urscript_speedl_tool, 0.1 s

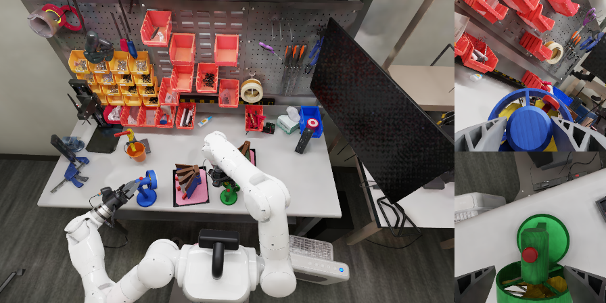R 7 1046 490, 17 98 -13, -92 20 34, 54. L -410 1018 484, 69 -7 72, 56 -58 -59, 34. Camera 1198, 1 84 54, 100 -1 0

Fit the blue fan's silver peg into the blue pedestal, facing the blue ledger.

speedl(in_tool([0.000, 0.000, 0.000, 0.00, 0.00, 0.00]), a=5) # right
rq_move(76) # right
speedl(in_tool([-0.002, 0.007, 0.008, -0.14, -0.47, 0.15]), a=5) # left
rq_move(255) # left
